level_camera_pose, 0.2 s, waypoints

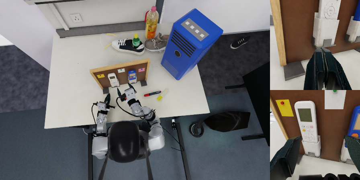R -75 804 283, -47 14 87, 88 8 46, 67. L -182 921 265, 24 -8 97, 96 -10 -25, 0. Camera 1004, -1 95 31, 100 1 0
R481701321453514587588508546067 L454730316524492597596490475000

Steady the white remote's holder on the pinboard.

R476701321456508589590504544066 L457730317529489595594485470000
